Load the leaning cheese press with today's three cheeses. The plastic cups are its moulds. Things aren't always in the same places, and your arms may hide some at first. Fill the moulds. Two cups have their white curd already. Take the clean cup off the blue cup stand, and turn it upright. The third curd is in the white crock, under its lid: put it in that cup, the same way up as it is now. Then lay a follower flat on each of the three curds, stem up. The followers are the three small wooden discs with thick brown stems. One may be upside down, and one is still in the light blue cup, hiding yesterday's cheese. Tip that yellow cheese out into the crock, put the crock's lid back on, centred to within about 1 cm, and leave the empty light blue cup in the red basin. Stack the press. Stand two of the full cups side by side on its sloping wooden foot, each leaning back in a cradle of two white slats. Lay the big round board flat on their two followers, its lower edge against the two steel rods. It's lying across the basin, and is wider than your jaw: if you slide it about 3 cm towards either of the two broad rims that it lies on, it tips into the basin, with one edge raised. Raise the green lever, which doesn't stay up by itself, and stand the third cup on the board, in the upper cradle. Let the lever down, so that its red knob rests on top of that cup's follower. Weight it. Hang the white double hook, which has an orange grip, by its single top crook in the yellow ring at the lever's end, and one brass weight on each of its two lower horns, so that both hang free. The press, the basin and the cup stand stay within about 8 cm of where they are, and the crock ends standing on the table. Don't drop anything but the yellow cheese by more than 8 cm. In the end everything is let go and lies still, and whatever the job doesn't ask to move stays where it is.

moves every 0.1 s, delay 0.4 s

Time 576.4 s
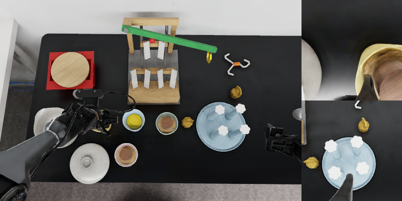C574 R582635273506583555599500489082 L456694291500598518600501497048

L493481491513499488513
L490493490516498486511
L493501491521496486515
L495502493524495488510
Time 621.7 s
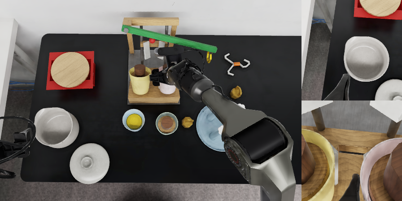C574 R519691330490593535599506511073 L418636272495583555600502507085

L505511546494502500500
L503506534497501500500
R501492495 L503508533498501501500
R502483492 L504510536498501501500
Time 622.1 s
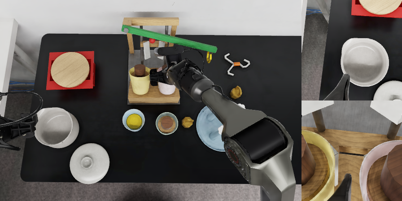C574 R519691331490593535599506511085 L418641282497589545600501506085

R503476488 L505513543497502500500
R504483489 L503509532
R506485486497501498500 L504510532499502501500
R508484483496501498500 L505512535498502501500
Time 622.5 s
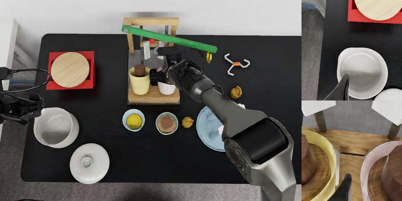C574 R519689331489593536599507512085 L419645293498592539600500505085

R510479481496501498500 L506515542498502500500
R507485485497500498500 L505511531
R512485482 L505512530499501501500
R517485477497500498500 L506514533499501501500
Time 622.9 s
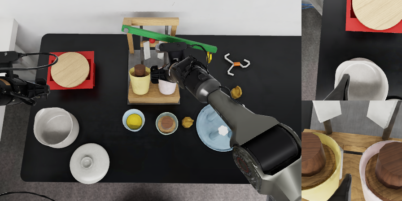C574 R519682330489592537599507512085 L420649302498594535600500504085

R522482473497500498500 L506517539498501501500
R517487480 L504513528
R522489479 L504514527
R527489475 L505515530499501501500
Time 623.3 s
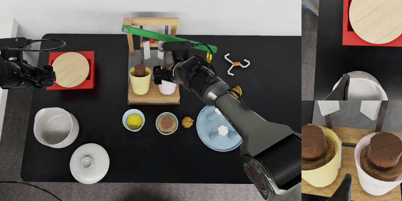C574 R522674325489592537599507512085 L421655315499595532600500503085

R532486471498501499500 L505519537
R524490478 L505514526
R524491478 L504515525499501501500
R527490476499501499500 L505516529
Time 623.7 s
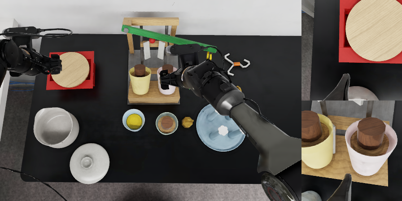C574 R527668319489592537599506512085 L422661325499595530600500503085

R532487472500501499500 L505520535
R523491479 L504515525
R523491479500501500500 L504517524
R526490477500502500500 L504519527
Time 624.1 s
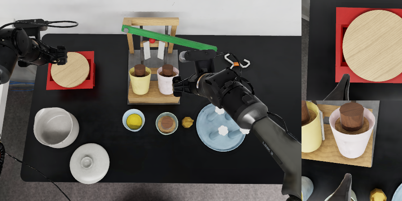C574 R535663312490592537599506512085 L423667335499596529600500502085

R531487473501503500500 L505523533
R523491480 L504517523
R524492479500502499500 L504519520
R527491476500503499500 L504522521
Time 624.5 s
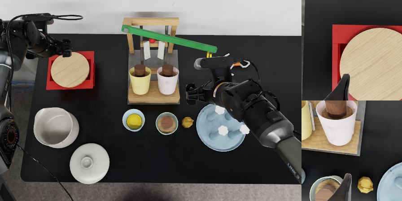C574 R543658306490591539599506511085 L423674344499596528600500502085

R532488471500504499500 L504527525
R523493478499503499500 L504520517
R523492478499503499500 L503520510
R526491476500504499500 L503519507
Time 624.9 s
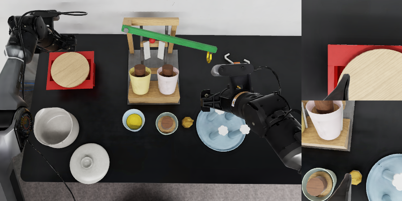C574 R551652300491590543599506509085 L424682352500596528600500502085

R532488471501506499500 L503522508
R523493478500504499500 L503515507
R523493477500504499500 L504512505
R525491475500505499500 L504508503503501501500
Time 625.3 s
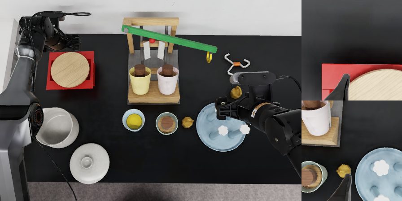C574 R559647294493588547600505506085 L424691357500596527600500502085

R528489473500506498500 L504508502503501501500
R521493478499505499500 L504506502
R517497480499504499500 L503498504503501501500
R515499480499504499500 L503498503
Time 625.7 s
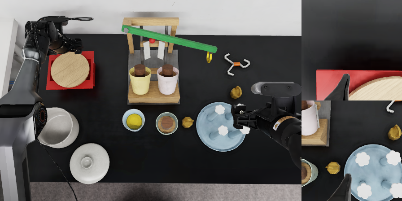C574 R568642287496586551600504501085 L424698357499597526600500502085

R513499481498504499500 L504497502
R511500483498503499500 L504497502
R509501486498503499500 L503498502
R508502488498502499500 L503498502
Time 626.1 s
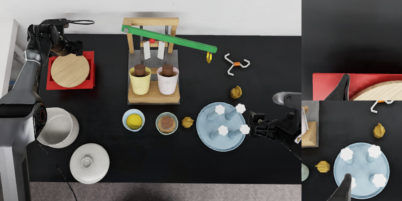C574 R575637281500584555600503495085 L424700357499596527600500502085

R507503489498502500500 L504497502
R506503489497502500500 L504498502
R505503489497502500500 L504498502
R505503489497502500500 L504497502
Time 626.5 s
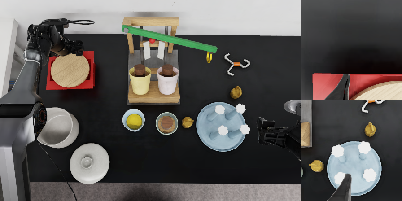C574 R579635277503583556600501492085 L424700357499596527600500502085

R504503492 L504498501
R502505494 L503498502
R500505495 L503498502
R499505496 L504497502
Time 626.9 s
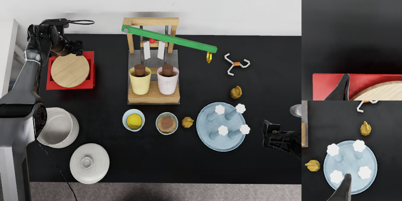C574 R581634275505582556599500490085 L424700357499596527600500502085

R499505496 L504497502
R499505496 L504497502
R499505496 L503498502
R499505496 L503498502
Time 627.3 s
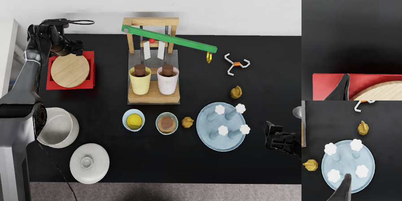C574 R582634274506582556599500489085 L424700357499596527600500502085

R500505497 L503498501
R500504498 L502497502
R500502499 L502498502
L502498501
L502497502
L502498501
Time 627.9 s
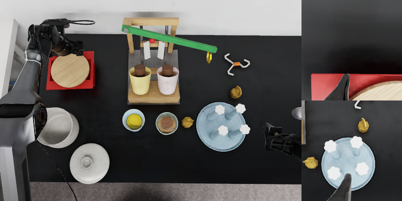C574 R582635273506583555599500489085 L424700357499596527600500501085

L502498501
L502498501
L502498502
L502498502
L502498501
L501498501
L501498502
L501498501
L501498501
L501498502
L501498501
L501498501
L501498501
L501498502
L501498502
L501498501
L501498501
L501498501
L501498501
L501498502
L501498502
L501497501
L501498501
L501498501
L501498501
L501498501
L501498502
L501498501
L501498501
L500498501
L501498501
L500498501
L500498501
L500498501
L500498501
L500498501
L500498501
L500498501
L500498501
L500498501
hold
L501499496
L502500491
L502500486
L502500485
L501500487
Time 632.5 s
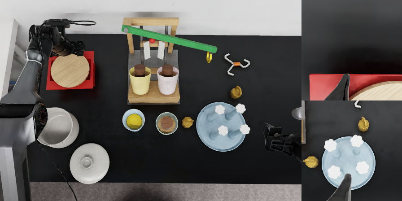C574 R582635273506584555599500489085 L424700357499596527600501501085

L501501488
L500502489
L500503489
L500503490
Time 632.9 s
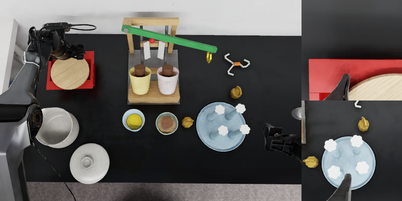C574 R582635273506584555599500489085 L425699353499596529600501501085

L501504490
L501504489
L501504488
L500504490
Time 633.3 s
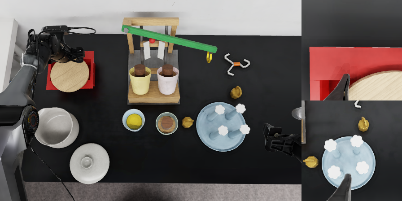C574 R582635273506584555599500489085 L425699351499596529600501501085

L501504493
L501504496
L501504496
L501504496
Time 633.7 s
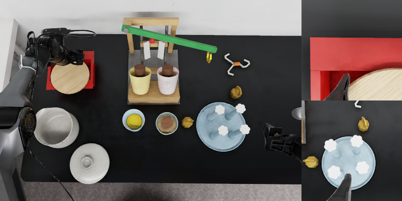C574 R582635273506584555599500489085 L425698348499595530600501501085

L501504496
L501504496
L501505496
L501504497
L501504497
L501504497
L501504497
L501504497
L501504497
L500504497
L500503497
L501503497
L500503497
L500503497
L501503497
L500503497
L500503497
L501503497
L501503497
L500503497
L500503497
L500501499
L501498501
L501497503
L500496507
L500497510
L499498512
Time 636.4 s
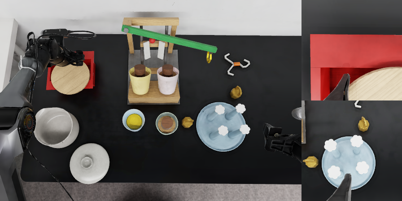C574 R582635273506584555599500489085 L425698348499595530600501501085

L499498509
L499499508
L499500507
L499502507
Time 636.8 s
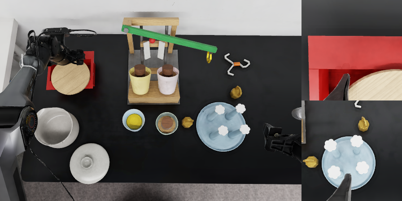C574 R582635273506584555599500489085 L425698348499596528600501501085

L499503505
L498501505
L499499505
L499498506
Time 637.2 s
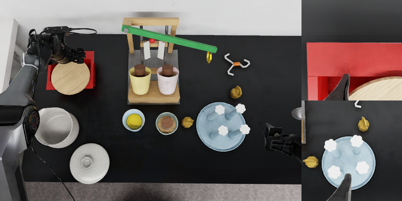C574 R582635273506584555599500489085 L425699350499596527600501501085

L498497506
L498497506
L499497505
L499498505
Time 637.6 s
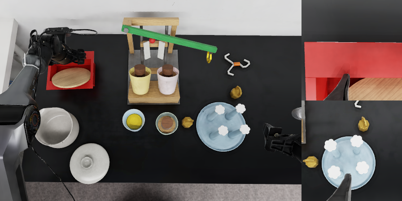C574 R582635273506584555599500489085 L425701350499596527600501501085

L498498505
L498497505
L499497505
L499498505
L498498505
L499497506
L499497505
L498497505
L499498505
L499498505
L498497505
L498497505
L498498505
L499498505
L499497505
L498497506
L498497506
L499498505
L499497505
L499497505
L498498505
L498498505
L499497505
L499497505
L498498505
L498498505
L498497505
L499498505
L499498505
L498497505
L498497505
L499498505
L499498505
L498497505
L498498505
L499498505
L499497505
L498497505
L498498505
L499498505
L498498505
L498497505
L499497505
L499498505
L498498505
L498497505
L499497505
L499498505
L498498505
L498498505
L499497505
L499497505
L498498505
L499498505
L499497505
L499497505
L498498505
L498498505
L499497505
L499498505
L498498505
L498497505
L499497505
L499498505
L499498505
L498498505
L498497505
L499497505
L499498505
L498497505
L499497505
L499497505
L498498505
L498498505
L499497505
L499497505
L498497505
L498498505
L498498505
L499497505
L499498505
L498498505
L498497505
L499497505
L498498505
L499498505
L499497505
L498498505
L499498505
L499497505
L501483512504499499500
L503468519505498499500
L513463520508494496488
L522464517511491493488
L533477506512487489480
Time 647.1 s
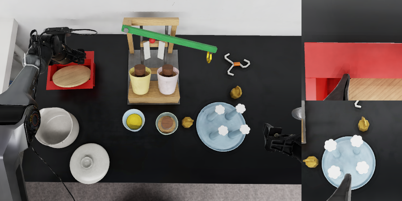C574 R582635273506584555599500489085 L425700350499596527600501501085

L540484501514485486486
L529488501511489488493
L528492497511488487486
L530493492511487486486
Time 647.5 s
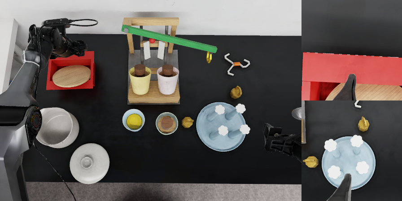C574 R582635273506584555599500489085 L430693354500595533600497508072

L522492495510489488492
L525492493510488487486
L527492488511487485486
L527492483511483482483
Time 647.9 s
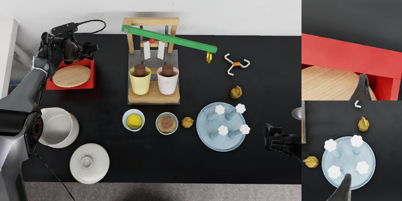C574 R582635273506584555599500489085 L441693350506591541597484520052

L527492481511482481489
L521491481511481482492
L517489482512480483500
L510488483512479484500
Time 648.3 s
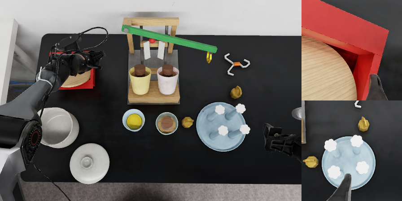C574 R582635273506584555599500489085 L450694344512587549590470532033

L506487484512479484500
L500487485512478486500
L496486486512477487500
L490486488513477489500
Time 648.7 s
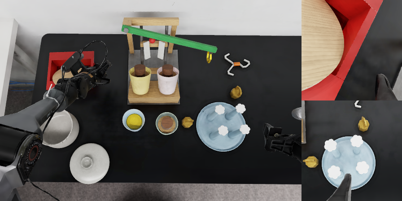C574 R582635273506584555599500489085 L457695335516581557577454544023

L485486489513476490500
L480485491513476492500
L477485491512475493500
L474485492512475495500
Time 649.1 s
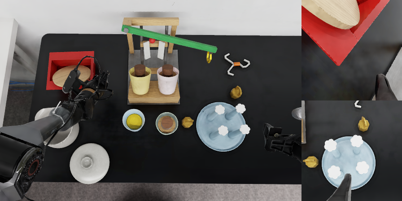C574 R582635273506584555599500489085 L459694327512573567558440555023

L472486493512475497500
L470487493512474499500
L470489493511474500500
L477492496507482500500
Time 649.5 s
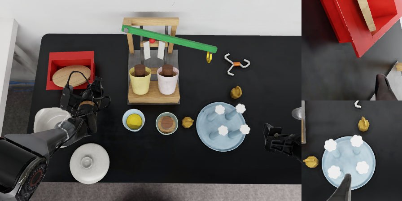C574 R582635273506584555599500489085 L454692321498564577535429561023

L478497495505483501500
L480500495504484502500
L481500495504484503500
L485499498504488502500
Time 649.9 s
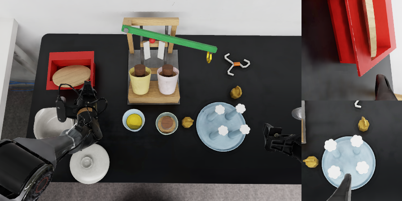C574 R582635273506584555599500489085 L446689318478556580517421559023

L488498502503490502500
L490499504503491502500
L490500504503491502500
L489501503503490502500
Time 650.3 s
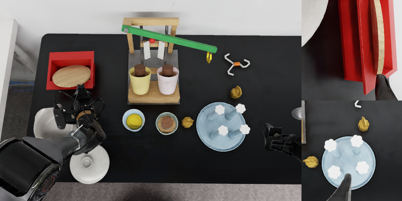C574 R582635273506584555599500489085 L441689316465553577508420559023

L489501503502490502500
L490501503502492502500
L493499503502495503500
L495498503501497503500
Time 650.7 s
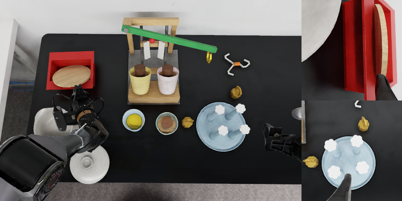C574 R582635273506584555599500489085 L438690316458552575503419558023

L497497504501498502500
L497497503
L497497503
L498497503
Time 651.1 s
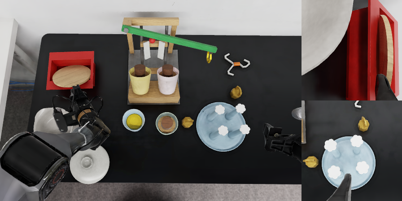C574 R582635273506584555599500489085 L436691315453551572499418557023

L498497503
L498497503
L498497503
L498497504
L498497503
L498498502
L498499501
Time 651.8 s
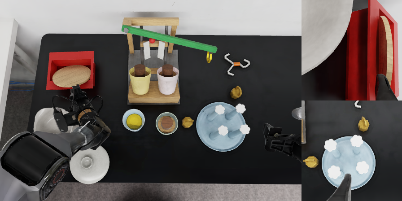C574 R582635273506584555599500489085 L436691315452551571498418557023

L498499501
L498499501
L498500501
hold
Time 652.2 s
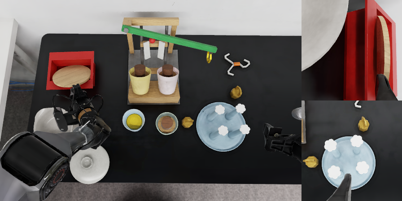C574 R582635273506584555599500489085 L436691316451550572499418557023

hold
hold
hold
L494504508
L491508514
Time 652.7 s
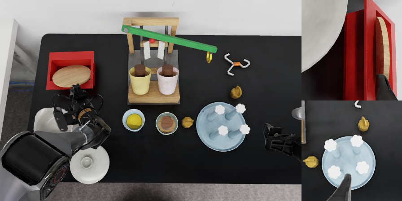C574 R582635273506584555599500489085 L436691316451550572499418557023

L490509515
L491509514
L494508513
L495508511
L496507510
L499506506
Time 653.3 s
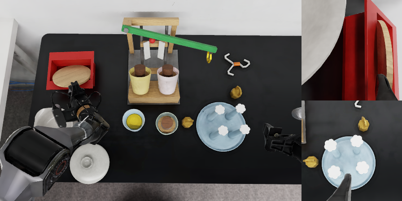C574 R582635273506584555599500489085 L433693319450549571500417556023

L499505506
L499505506
L497506507
L497506507
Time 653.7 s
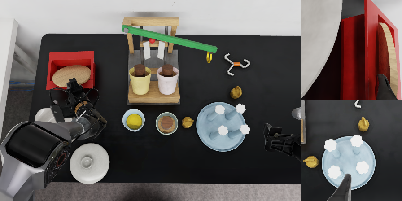C574 R582635273506584555599500489085 L431694322449549571500417556023

L499505505
L501504503
L502503502
L501503501
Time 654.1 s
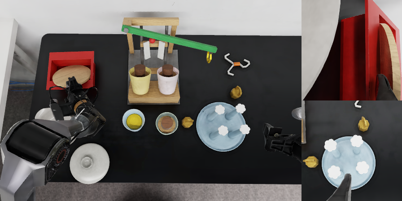C574 R582635273506584555599500489085 L430696324449549571500417556023

L501502501
L502502501
L501503501
L501502501
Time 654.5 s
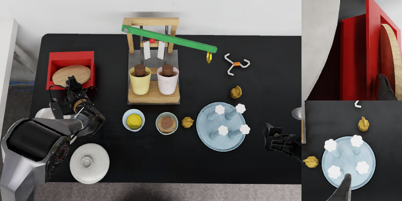C574 R582635273506584555599500489085 L429696325449549571500417556023

L502502501
L501502501
L501502501
L502502501
L502502501
L502502501
L502502501
L502502501
L501502501
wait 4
L500500500500500500477
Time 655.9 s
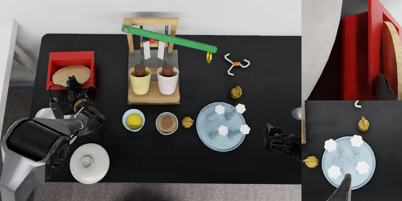C574 R582635273506584555599500489085 L430697325450550571500418557023

L500500500500500500477
L500500500500500500491
L500499500500500500494
L500499500500500500494
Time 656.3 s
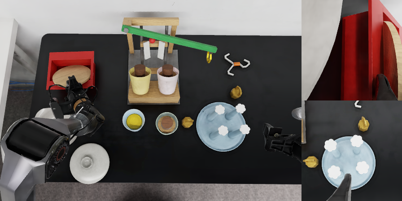C574 R582635273506584555599500489085 L430697325451550571499418557017

L500500500500500500494
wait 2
L500486491
L500473482
L500462475
L500457472
L507454471500501500494
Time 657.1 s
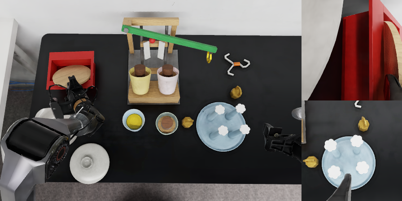C574 R582635273506584555599500489085 L430697325451550571499418557007

L512453471500503500494
L528454474499507497494
L541456477499511494494
L547466484499513493494
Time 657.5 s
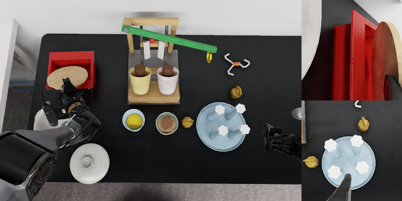C574 R582635273506584555599500489085 L429686319451550571499418557007

L546476489499513494494
L544482492499512494494
L534485495499509495494
L535484497500510495494
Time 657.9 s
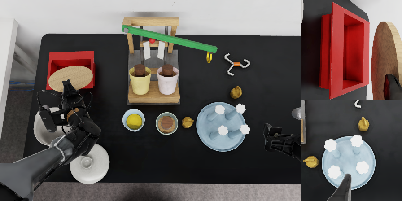C574 R582635273506584555599500489085 L437672312457551574499417556007

L538483497501511495494
L544481496501513494494
L536484497501510495494
L537484496501510494494
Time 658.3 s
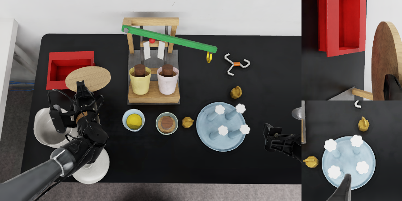C574 R582635273506584555599500489085 L452666310472555578501418558007

L539483495501511494494
L545481494502513493494
L537483495502511494494
L538485495501511494494
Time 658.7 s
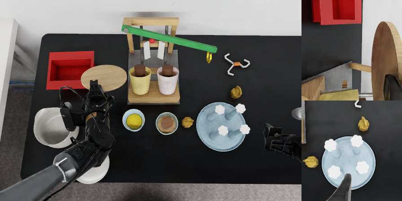C574 R582635273506584555599500489085 L463662309484556581503418557007

L540485496501512494494
L542485496501512493494
L537488495501511494494
L530495498500508495494
